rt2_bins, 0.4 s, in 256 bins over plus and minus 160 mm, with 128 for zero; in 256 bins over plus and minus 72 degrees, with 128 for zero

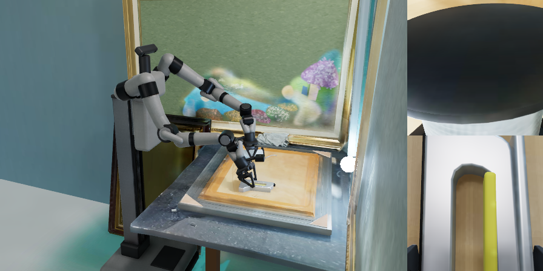R 620 -185 76, 55 3 -83, 8 -100 1, 68. L 544 105 85, 10 5 -99, -41 91 0, 52. Camera 899 -1661 847, -31 89 -34, 94 33 0

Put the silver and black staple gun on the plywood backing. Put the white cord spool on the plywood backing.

0 128 128 128 129 127 129 1 128 127 128 127 128 128 29
